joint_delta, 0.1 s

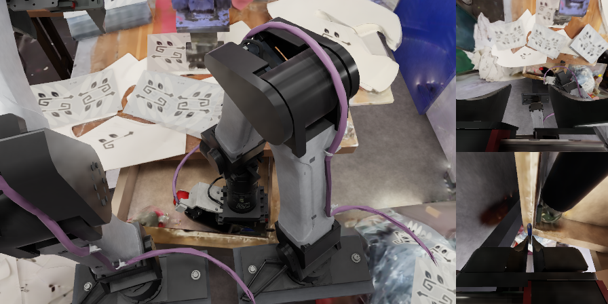R joints 30 108 26 -22 -8 -53, 104 -82 -37, -27 0 -96, 95 -14 -27, 8. L joints 10 86 111 -87 6 9, 277 176 371, 48 -1 -88, 0 -100 1, 87. Camera -116 3 699, 48 -5 -87, -10 -99 0

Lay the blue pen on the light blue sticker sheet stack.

R498476508505508494492
